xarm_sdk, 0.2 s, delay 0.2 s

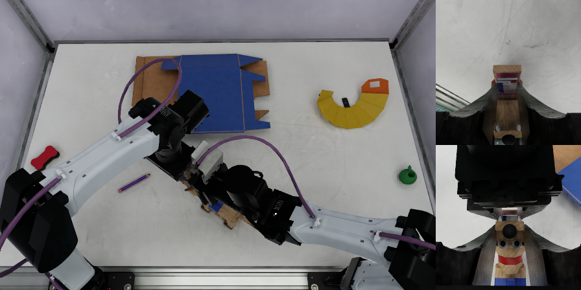R 234 62 144, 56 76 -32, 81 -59 0, 32. L 255 92 117, 10 9 -99, 81 -58 3, 23. Camera -25 -3 869, 42 1 -91, 0 -100 -1
right.set_servo_cartesian([234.4, 61.8, 144.1, -179.5, -71.1, 53.4])
right.set_gripper_position(309)
left.set_servo_cartesian([255.1, 92.1, 116.6, 178.3, -7.8, 54.7])
left.set_gripper_position(225)

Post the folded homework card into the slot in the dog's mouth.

right.set_servo_cartesian([234.1, 62.0, 144.1, -179.3, -71.1, 53.4])
right.set_gripper_position(249)
left.set_servo_cartesian([251.4, 87.4, 109.9, 179.6, -6.9, 54.1])
left.set_gripper_position(119)
